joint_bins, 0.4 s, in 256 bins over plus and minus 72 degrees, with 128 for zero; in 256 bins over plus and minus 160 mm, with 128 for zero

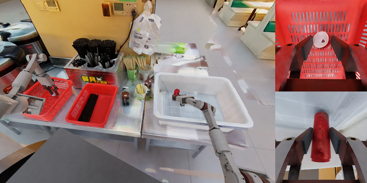R joints 145 -107 -93 -23 15 33 150, 828 47 62, 64 41 -65, -54 84 -1, 36. L joints -109 -46 73 -54 -33 90 22, 448 904 49, 1 0 -100, 22 -98 0, 40. Torso joints 632. Base. Head 26 47. Camera 107 27 804, 62 30 -73, 43 -90 1

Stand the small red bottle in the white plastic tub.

129 128 128 132 130 125 126 0 127 127 130 133 128 123 129 0 128 128 128 128 128 128
